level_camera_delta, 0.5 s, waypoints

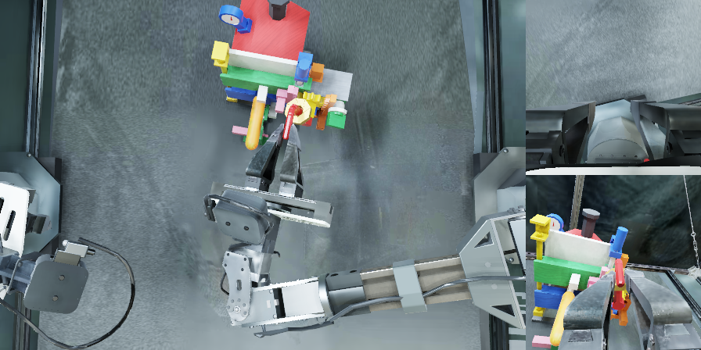R 24 481 91, 21 6 97, 93 -31 -19, 8. L -294 499 -47, 0 100 1, -27 1 -96, 33. Camera 719, -1 100 8, 100 1 0

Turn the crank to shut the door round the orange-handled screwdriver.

R488505502497500489498 L500500500500500500501
